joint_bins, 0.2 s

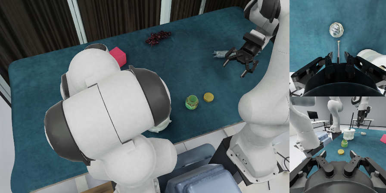R joints -18 29 -18 -122 31 80 144, 316 -335 119, -42 84 -35, 89 45 -1, 85. L joints -15 -20 19 -167 12 148 -55, 336 256 126, 0 1 -100, 3 -100 -1, 43. Camera -256 300 1055, 52 -18 -84, -34 -94 0

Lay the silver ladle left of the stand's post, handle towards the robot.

128 128 128 128 128 128 128 255 128 128 128 128 128 128 128 128
